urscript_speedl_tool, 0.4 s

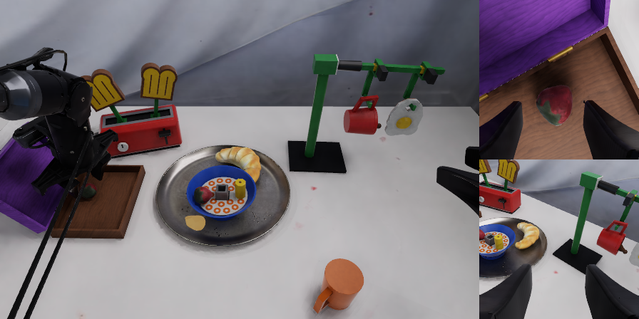R 242 250 250, -48 32 81, 84 -10 53, 41. L -302 450 421, -22 97 12, 51 1 86, 47. Camera 497, -1 68 73, 100 1 0

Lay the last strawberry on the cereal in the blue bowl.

speedl(in_tool([0.000, 0.000, 0.000, 0.00, 0.00, 0.00]), a=5) # right
rq_move(147) # right
speedl(in_tool([-0.003, 0.000, 0.031, 0.00, 0.00, 0.00]), a=5) # left
rq_move(134) # left
